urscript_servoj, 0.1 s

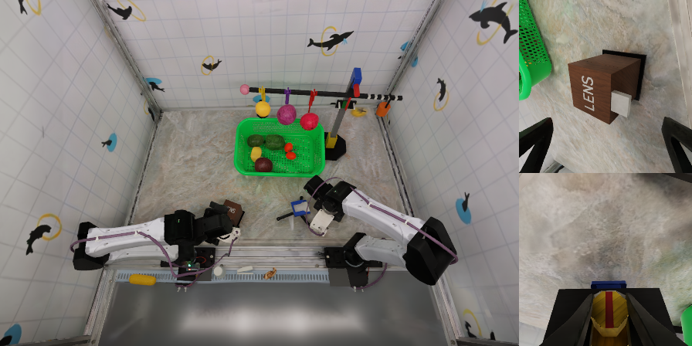R joints 42 65 39 -60 17 -105, 162 -229 70, 26 -19 -95, 56 83 -1, 23. L joints -79 43 37 -63 -28 39, 108 167 123, 53 -22 -82, -76 31 -57, 88. Camera -177 1 945, 50 4 -87, 1 -100 -4
servoj([0.7382, 1.1297, 0.6811, -1.0500, 0.3010, -1.8354]) # right
rq_move(193) # right
servoj([-1.3834, 0.7446, 0.6435, -1.1008, -0.4918, 0.6786]) # left
rq_move(21) # left

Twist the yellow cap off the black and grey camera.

servoj([0.7408, 1.1170, 0.7201, -1.0841, 0.3220, -1.8336]) # right
rq_move(255) # right
